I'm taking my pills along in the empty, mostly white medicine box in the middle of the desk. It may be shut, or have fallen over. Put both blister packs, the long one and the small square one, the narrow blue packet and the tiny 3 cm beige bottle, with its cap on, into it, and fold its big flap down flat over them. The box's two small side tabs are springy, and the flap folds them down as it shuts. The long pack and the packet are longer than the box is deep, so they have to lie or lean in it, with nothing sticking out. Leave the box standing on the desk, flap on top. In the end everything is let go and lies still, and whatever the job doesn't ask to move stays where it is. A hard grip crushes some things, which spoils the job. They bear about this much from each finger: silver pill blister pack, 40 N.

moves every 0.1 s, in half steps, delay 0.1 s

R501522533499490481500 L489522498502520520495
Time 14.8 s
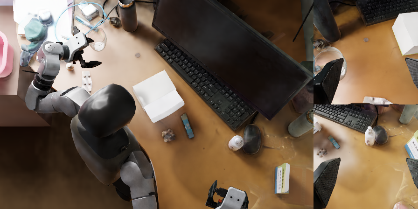C575 R549821278525561575593505465083e496807241 L446842392577559526536495407083e398837348

R504546568497482461500 L478542496503540539495
R492570608482470432491 L469562495510566556490
R481584630465466415491 L468568493516580557492e470426523
R462582641462462404489 L472570491518594553489e481428533
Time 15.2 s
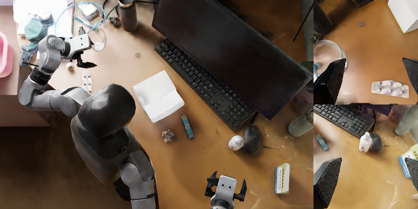C575 R550829289535556575594478473078e494815241 L442849391565575510512503401074e395830350

R447576644467456401493 L476564490516600547493
R431564636485450408491 L481556494515606536489
R419556629497444415494 L474556491511608534492
R405552620515432424491 L473550492508610526489e527456564
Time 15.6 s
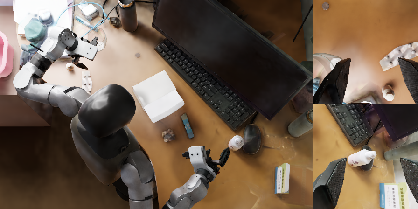C575 R543842311548545576569428500066e491823243 L438860390540591486452507413061e394820358

R394552613525420427494 L470546492506608523493e536452565
R390556594531410437491 L471536493501604512494
R386556582534402444494 L473532492494600502500
R394554557532398458491 L467526494491584501500
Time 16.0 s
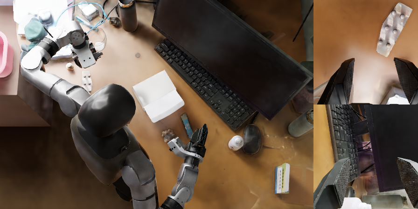C575 R530848330523513596526404507056e496832249 L434868389514595472408502460051e400815368

R403554539528394466493 L460522491489568505500e537506533
R421552516514400478495 L470514492492538506500e522494521
R441550502502408486500 L481506494495516503500
R455542495494430492500 L493500497
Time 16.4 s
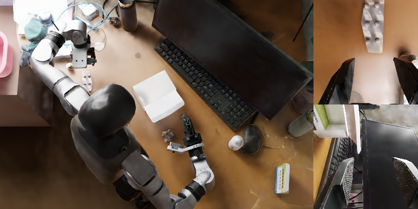C575 R517854339465495594500400495048e512837264 L430871388501594465400500495051e406816374

R467532494491446494500 L501496504
R477520494492470499500 L501494504e505480507
R486510498496484501500 L502494506e505480507
R493502497498494501500 L501496504
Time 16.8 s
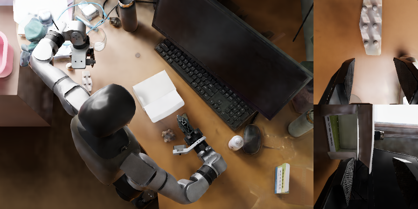C575 R513858338440500580497400498048e520835275 L429871388501593465400500496051e406815375

R496496501 L504500499
R497494502
R497494502
R497494502
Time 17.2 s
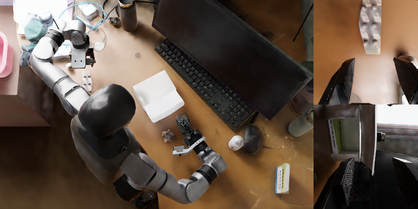C575 R512859338439500579497400498048e520835275 L429871388502594465400500496051e407813375

R498494501
R500496503
hold
hold
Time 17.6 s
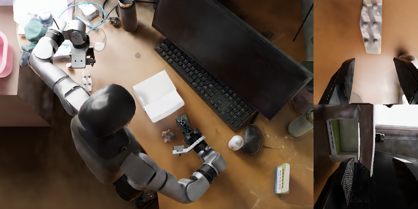C575 R512858338438500579497400498048e520835276 L429871388502594465400500496051e407814375

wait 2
R491500511497500500494 L498524494
R482500523496500498494 L498548487
R476494532496500498491 L497556485
R475492534496500498493 L498550490
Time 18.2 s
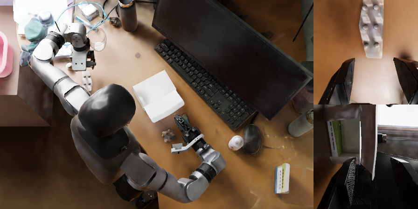C575 R510859341438503579496400500041e520836276 L429876386502593464400501496051e406816374

R474492533497500500491 L498538494e504514499
R476494532500500500494 L499532496e504510502
R476496529503500500492 L495520496
R479498529503500500495 L497512495
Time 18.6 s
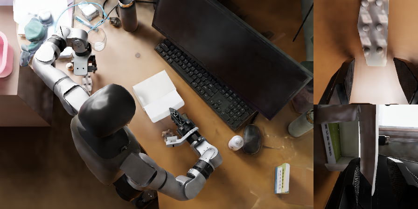C575 R506859346438505578495400503031e518839278 L429881385502594465400501496050e407819374

R487496519 L498506497
R495496511 L497506495
R498494504502500499492 L497506495500498503492
R500496503502500499492 L498506497500498503492
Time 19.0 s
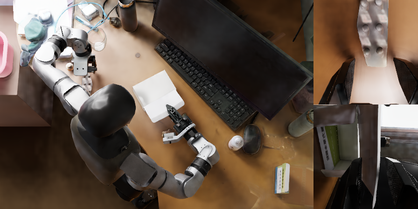C575 R504859348437505578495400503026e517840279 L430882385503594465400501497049e407820374

R500494503503500500485 L495506496498498504484
R500496503503500500487 L492506496498500504484
R500496503501500502490 L492506496498500504484
R500498503500500500493 L491506494498500504484
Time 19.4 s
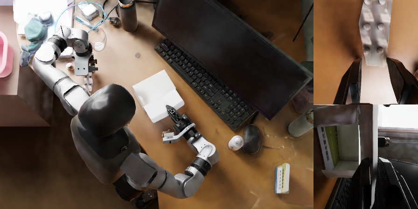C575 R503859348437505578496400502009e517840279 L431882385504594466400503496030e407820374

R501498502500500500495 L491506494498500504484
R501498502500500500495 L491506494498500504492
L492506496498500504492
L491506494498500504492
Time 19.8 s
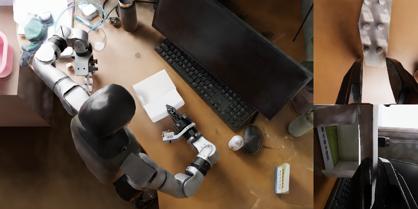C575 R504858349437505578495400502009e517840280 L431882385504594466400503496028e407820374

L491506494
L491506494
L492506496
R497494502496502498493 L497484495500506503490
R495488503491502494493 L500462493501510502490
R491478504487502492493e505488482 L519452492503524491490
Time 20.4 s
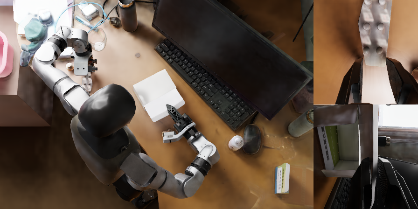C575 R504858349438507578494400504009e518840279 L429881385501594466400500497028e407819374

R489472505483502490493e510482479 L551452496504532478490
R485468503479504490493 L560460492503538473490
R480466502477506492493 L556462490503540473490
R478462496473512489493 L551466486503542476490
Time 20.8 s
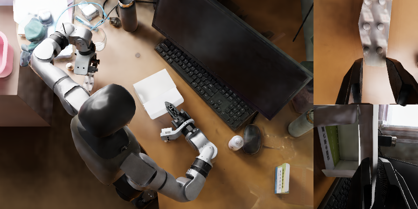C575 R502853350442522578486402517009e519836275 L436873383503594467402510518028e407815375

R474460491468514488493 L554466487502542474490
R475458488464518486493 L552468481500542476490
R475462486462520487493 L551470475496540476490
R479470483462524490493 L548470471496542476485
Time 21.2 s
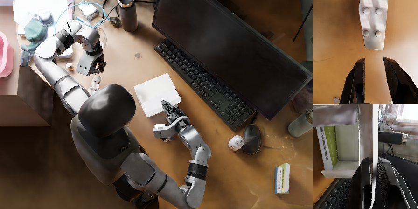C575 R499847348453543577480410538009e521830270 L444868382508594468411521541019e410815377

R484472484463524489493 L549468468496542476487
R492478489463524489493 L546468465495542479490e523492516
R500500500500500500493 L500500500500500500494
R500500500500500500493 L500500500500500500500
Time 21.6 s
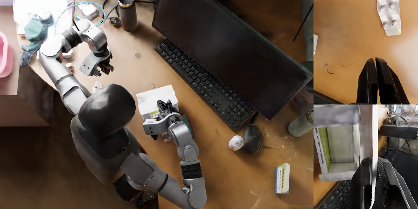C575 R497842347463557573480418554009e523826270 L451864378511593465423530556001e413815379

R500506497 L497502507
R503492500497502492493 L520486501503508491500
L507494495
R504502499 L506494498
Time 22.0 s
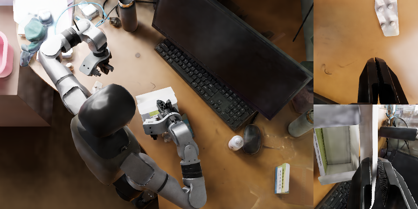C575 R497842347462557573480418554009e523827270 L450865379509594466421528555000e413814379

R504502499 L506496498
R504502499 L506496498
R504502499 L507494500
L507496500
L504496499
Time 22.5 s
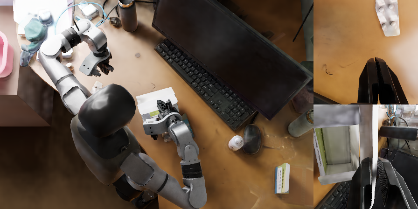C575 R497842347462558573480418554009e523826270 L450865379510594466422529556000e413814379

hold
hold
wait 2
R498500501489506498493 L494504499502498503514
R498498501477512494493 L492506499505496507508
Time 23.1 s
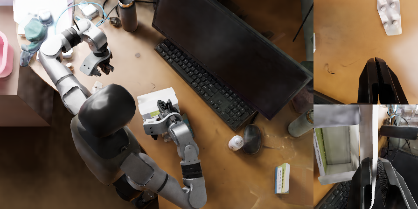C575 R497843347464558573479419555009e524826271 L450864378511593466422529556001e413814379

R496500498468518496493 L489508498507494510509
R494506492463522499493 L490508500507494510500
R499512491460524501493 L489508498507492510510
R500514497460524501493 L489510498508492511508
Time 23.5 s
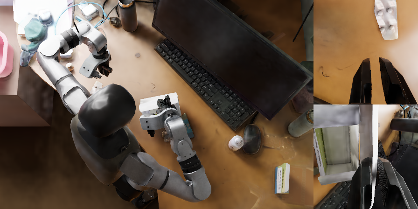C575 R498841347474571565481430569009e527824278 L449866377507594468419524554012e411813379

R499516513455520502493 L487510499508494511511
R497516527451514500493 L490510500508494511508
R500520542449510497493 L487510499508494511511
R506524547448510495493e492442601 L486510500508492514508
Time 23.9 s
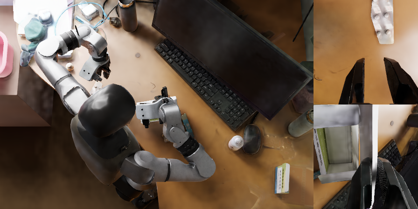C575 R496841350479585549486448584009e530819294 L447867377502596471416517551026e410812378

R506528547451508495493e486442588 L486510500508494514511
R505528543452506497493 L484510499506494513508
R500530539456506499493 L483510497506494513511
R500530534456502499493 L484510499506494513508
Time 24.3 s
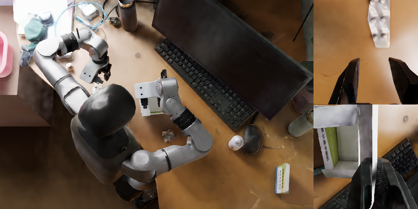C575 R496844360484595527488470595009e527810310 L445868376497596474413510548039e410811377

R502530528459502497493e461468559 L488508501507494510509
R502528523462502497493e457466554 L487510499505494511506
R506522525468502496493 L488508501504498509500
R503522525470502499493 L494504502e504490502
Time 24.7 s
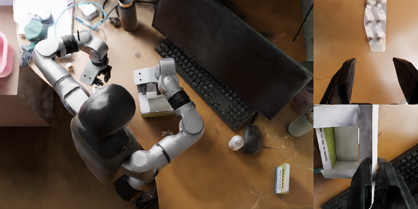C575 R495848365485599506488492599009e520806321 L443869375493597476411504545049e409810377

R506516523474502498493 L497504500e504488502
R506514523478502496493 L494504499
R507514517482502495493 L494506499
R508514511485504496493
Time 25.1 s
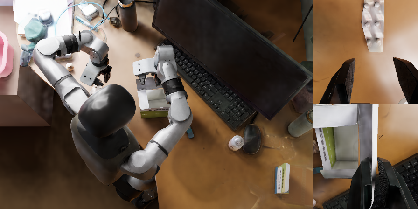C575 R495850370486599492487507599009e511805329 L443870375491597477411502546049e410809378

R508512504489502498493
R506508501493502497493
R505506497
R504506495
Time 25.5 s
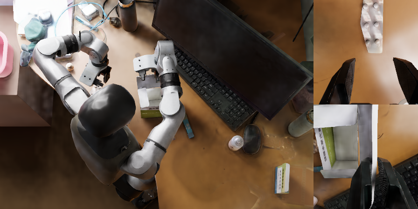C575 R495851371486598487488511599009e506803332 L442870375490597477411502546049e410809378

R505506497
R505506497
R505506497
R505506497
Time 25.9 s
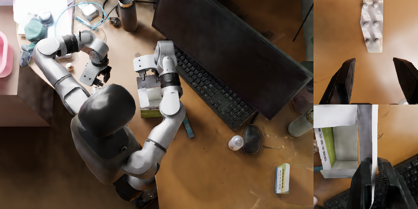C575 R495851371486598487488511599009e506803331 L442870376490597477411502546050e410810378

R505506497
R505506497
R505506497
R505506497
R505506497
R505506497
R505506497
R504506492 L499522496500498500500
R505506489 L497546492500496500500
R506506488 L496558491
R506506488 L494556492
R506506488 L494544495
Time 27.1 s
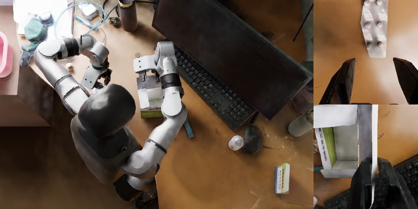C575 R495851370486598488488510599009e508802331 L442877375491597477411503545050e410813377

R505506487e507482495 L493536493
R505506489e502482496 L494522495
R506508491 L497512495
R505508497497502500535 L498506494
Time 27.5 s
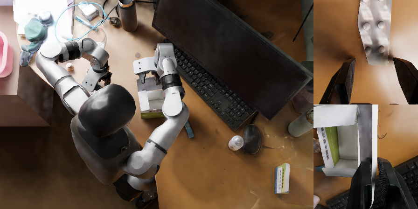C575 R495851369487598487488511599009e509800330 L442882374491597478411502545050e410817377

R505508497497502500535 L498504494
R503502498499502498526 L498504494
R504496502500502497507 L498504494
R504496502 L498504494
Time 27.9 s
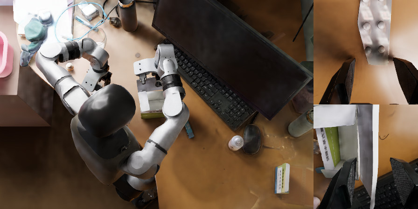C575 R495852368486598486488512599042e509801330 L442882374491597478411502545050e410817377

R504496502 L498504494
L498504494
L498504494498498501492
L498504494498498501492
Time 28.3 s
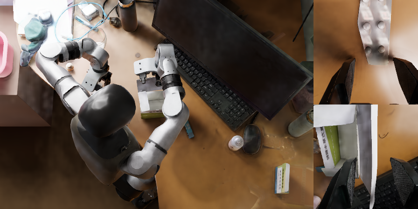C575 R496852368487598487489512599042e509800330 L442882374491597478411502545049e410817377

L498504494498498501484
L498504494498498501484
L498504494498498501484
L497504495498500501484
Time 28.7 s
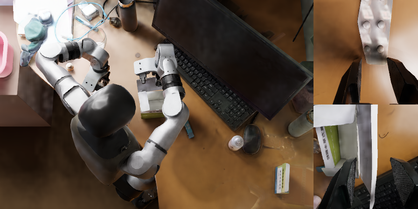C575 R496852368487598486489512599042e509800330 L442882374492597478410502544030e410817377

L497504495498500501484
L495504493498500501484
L497504495498500501492
L495504496498500501492
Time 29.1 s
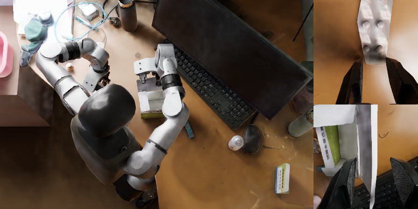C575 R496852368487598486489512599042e509800330 L442882374492597478410503544028e410818377

R500492500508500501500 L495504496498500501492
R501484502516502501500 L495504496
R502472503528502505500 L495504496
R503464505536504506500 L495504496
